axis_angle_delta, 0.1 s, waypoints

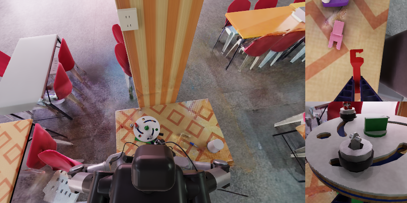R 305 4 200, 68 68 -27, 71 -70 2, 16. L 121 54 88, 2 -52 -85, -93 -32 18, 10. Camera 37 -32 1314, 48 2 -88, 0 -100 -2

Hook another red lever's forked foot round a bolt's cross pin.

right position: 0.0 0.0 0.0; rotation: 0.54 -0.11 0.84 0.1; gripper: 0.0
left position: 1.6 1.0 3.4; rotation: -0.11 0.57 0.81 21.0; gripper: 0.0
